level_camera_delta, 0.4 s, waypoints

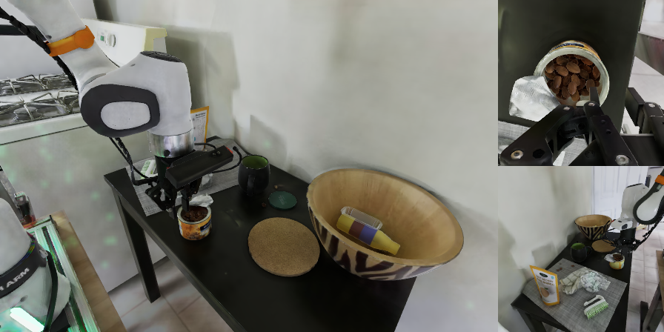R -150 411 450, -2 100 0, -66 -2 -75, 32. Camera 503, 2 53 85, 100 -4 0

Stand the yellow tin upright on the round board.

R500532500500502498499
